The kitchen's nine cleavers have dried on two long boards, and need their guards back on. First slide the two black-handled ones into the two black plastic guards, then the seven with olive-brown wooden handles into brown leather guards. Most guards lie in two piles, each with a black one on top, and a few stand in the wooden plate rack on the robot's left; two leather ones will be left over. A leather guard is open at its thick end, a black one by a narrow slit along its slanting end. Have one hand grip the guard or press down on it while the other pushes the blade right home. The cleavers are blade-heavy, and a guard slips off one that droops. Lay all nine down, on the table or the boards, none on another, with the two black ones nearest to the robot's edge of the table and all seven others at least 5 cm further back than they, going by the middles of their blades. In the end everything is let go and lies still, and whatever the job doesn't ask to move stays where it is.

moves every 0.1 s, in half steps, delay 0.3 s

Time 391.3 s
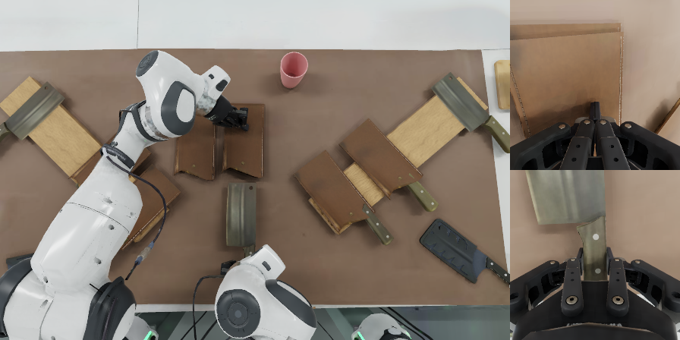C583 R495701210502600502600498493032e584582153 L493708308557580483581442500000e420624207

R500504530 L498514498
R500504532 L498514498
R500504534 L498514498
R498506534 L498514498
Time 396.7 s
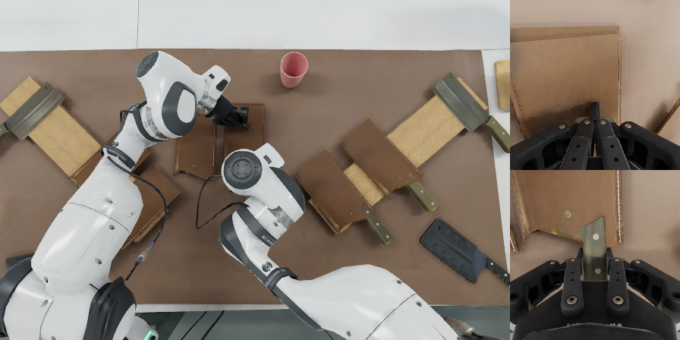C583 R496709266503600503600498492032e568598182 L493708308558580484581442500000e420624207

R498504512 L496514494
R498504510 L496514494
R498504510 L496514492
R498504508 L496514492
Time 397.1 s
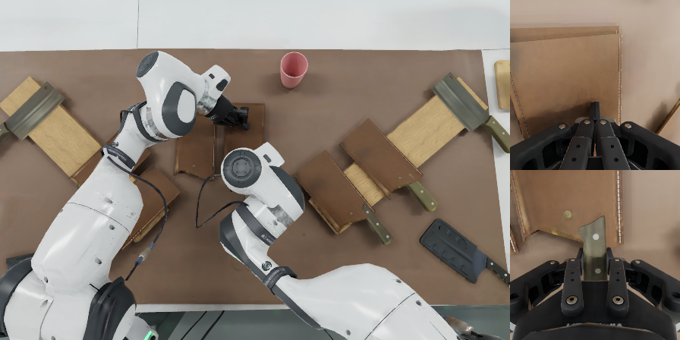C583 R496709267503600503600498492032e568598182 L493708308558580484581442500000e420624207

R498504508 L496516490
R498504508 L496516490
R498504508 L496514490
R498504506 L496514490
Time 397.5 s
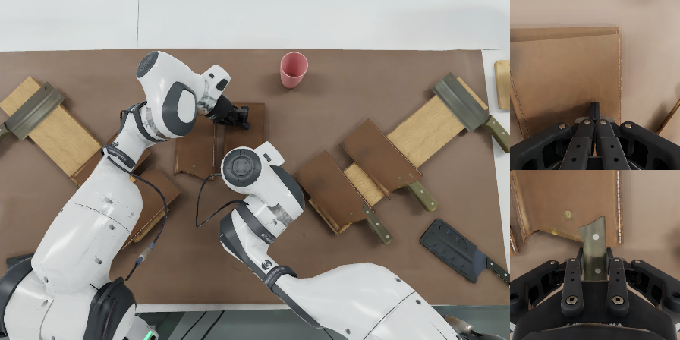C583 R496709267503600503600497492032e568599183 L493708309558580485581442500000e420624207

R498504506 L496514490
R498504506 L496514490
R498504506 L496514490
R498504506 L496514490
R498504506 L496514490
R498502506 L496514488
R498502506 L496514488
R498502504 L496500492
R500500502 L498486494
L498470496
L500456498
L494442500
L486430500
R496498494500502508490 L456422503
R494496492500502516490 L428420503500500504500
R494492490500502522490 L410422501500500506500
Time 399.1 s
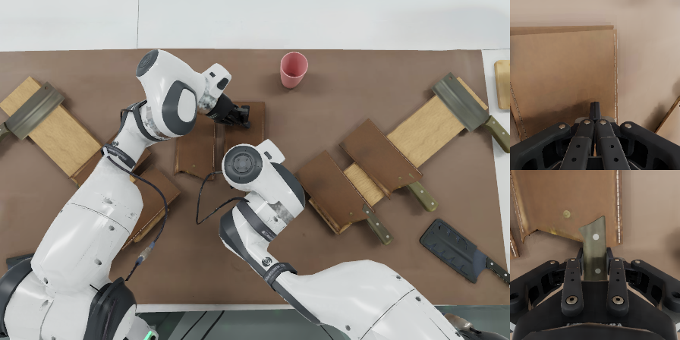C583 R496709269502600503600498492032e568599183 L494705309558580485581441498000e419623207

R498490488498502526490 L394436495502504508540
R502486480498502528490 L388454485504508510540
R504480474498502530490 L382468477506510512540
R506482468498502524490 L404476473504508512540
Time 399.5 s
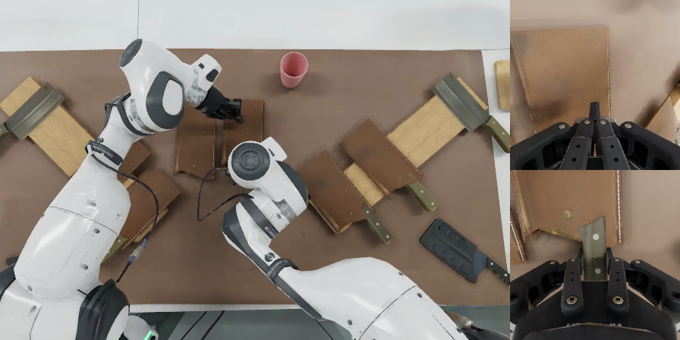C583 R494709272492600504599508491032e570599184 L484697312558580486581441498008e416620206

R508480464498502524490 L404478471504508514537
R506480464498502526490 L398476469504510514525
R506478464498504528490 L388476469506512514513
R508480464498502522490 L404476471504510512500
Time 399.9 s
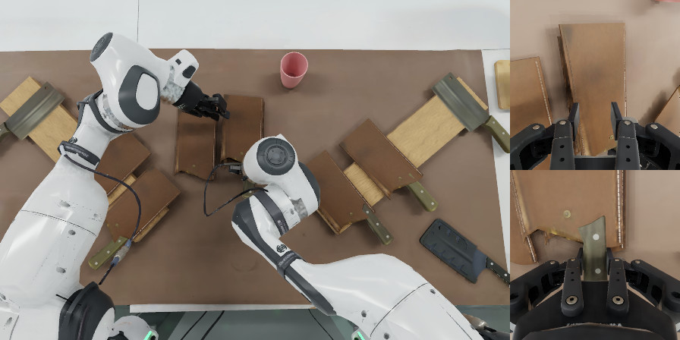C583 R494708273479598504597521489032e573597184 L472696312556582487582443494056e413616204

R508480464498502522490 L400474469504508512500
R506478464498502524490 L396474467504508514500
R504478464500504526490 L386476467504510514500
R506480464500502520490 L406474469504508512500
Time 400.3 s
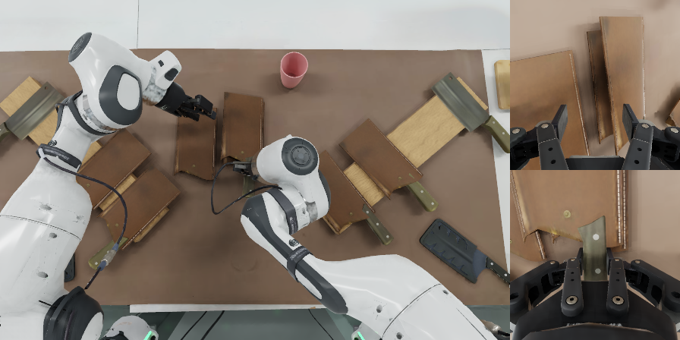C583 R493707273467594504594533488032e576595183 L460696311552584488584446489063e409612202

R506480464500502520490 L402474469504510512500
R506478464498502522490 L398474467504510512500
R506478464498502524490 L388476467504510514500
R508480464500502518490 L406474467502508512500
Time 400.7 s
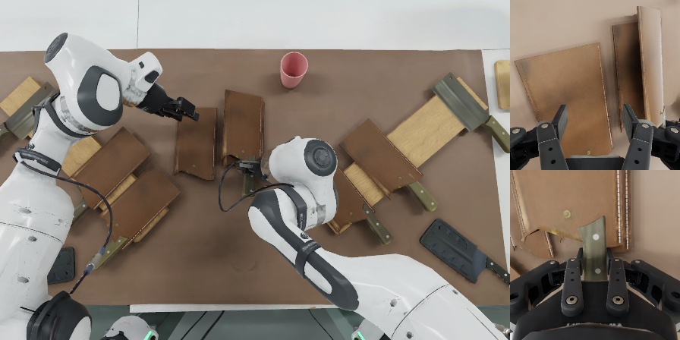C583 R493706273457590505589544486032e578594183 L448695310549586489585450484063e406609200

R508482464500502518490 L406474467502508512500
R506480464500502520490 L402474467504510512500
R506480466500502522490 L392474467504510514500
R506480466500502518490 L408474467502508512500
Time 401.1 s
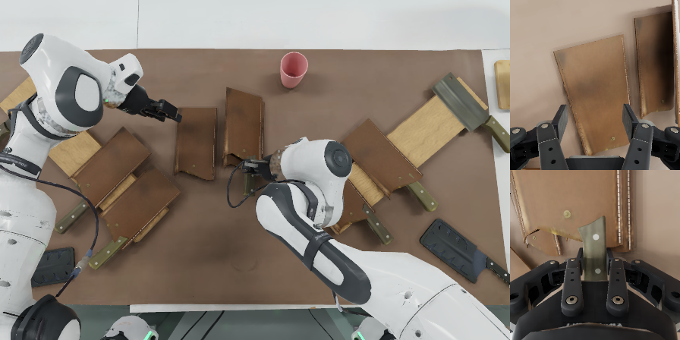C583 R493705274448585505584552485032e580594183 L437695310546588490586452481063e404607199

R506480466500502516490 L406474465502508512500
R504480466500502518490 L402474465504510512500
R506478466500502520490 L392474465504510512500
R506480464500502516490 L408474467502508510500
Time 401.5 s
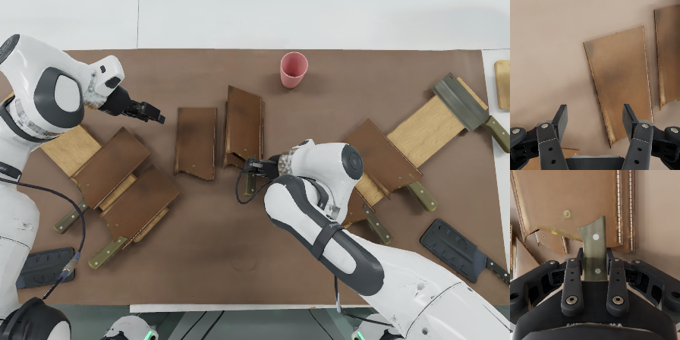C583 R493704274438579506577562484032e582593183 L424695309542590491587457476063e401605197

R506480464498502514490 L406474467502508512500
R506478466498502516490 L402474465504508512500
R506478466498500518490 L394474465504510514500
R506478464498500514490 L412474467502508512500
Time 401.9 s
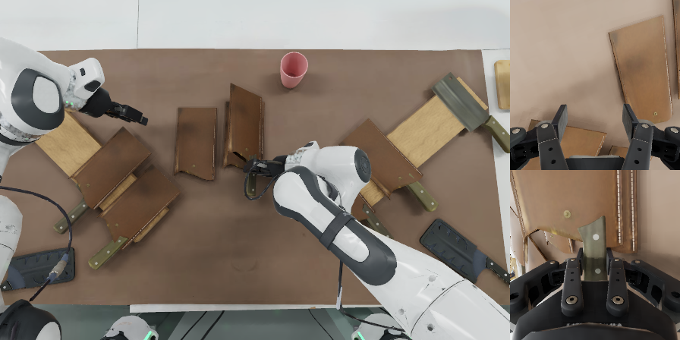C583 R493704274432573507572568484032e584593184 L413694308540591492587460472063e399604196

R506478466498500514490 L410472467504508510500
R504478466498500516490 L406474467504508512500
R502476466498500520490 L394474465504510512500
R504478466498500516490 L412474467502508512500
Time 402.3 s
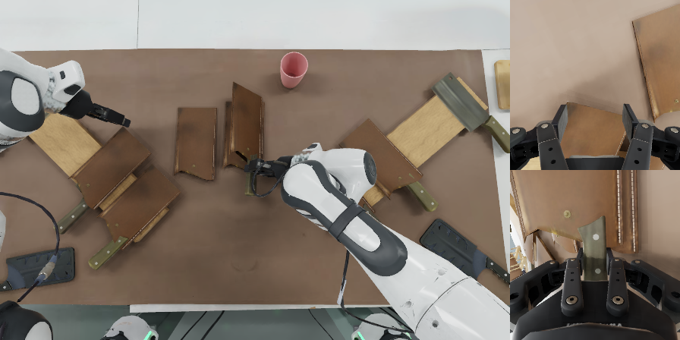C583 R494703274427568508566573483032e585593184 L401694307536593494587464468063e396603195

R502478466498500516490 L410474467502508510500
R500478466498500516490 L406474467504508512500
R500478466498500516490 L396474467504508512500
R500480466498498514490 L414474467502506510500
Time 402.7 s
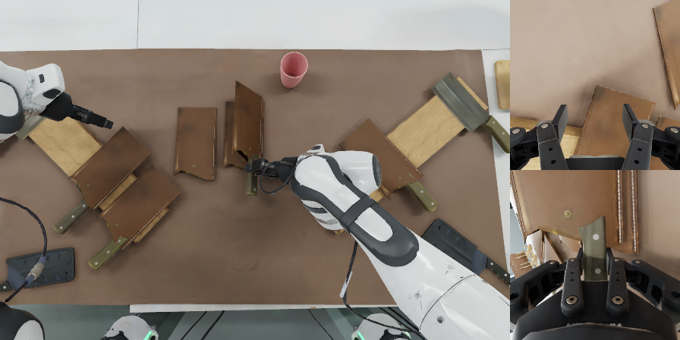C583 R494702274422561509559578482032e586593184 L388693306533594495587468463063e393602195

R500478468504498510490 L412474469504506512500
R498474470508498510490 L408474469504508512500
R496472470512498508490 L396474469504510514500
R498472470510498506490 L414474471504508512500
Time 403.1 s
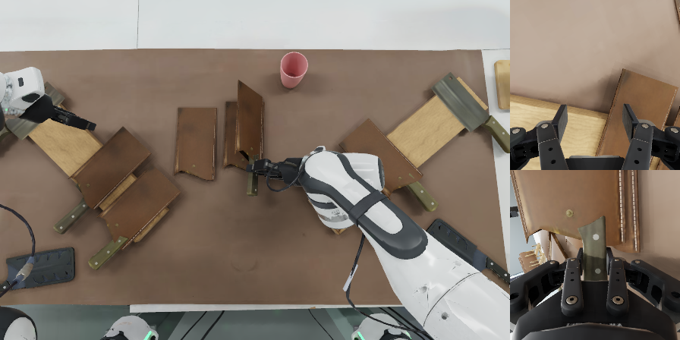C583 R495701274419557510555581482032e587593185 L377693305530595497587471460063e391602194

R500468470514498506490 L410474473504506512500
R502464470518498508490 L406472475504506512500
R504462470520498508490 L396472475506508514500
R506464470516498506490 L412472477504506512500
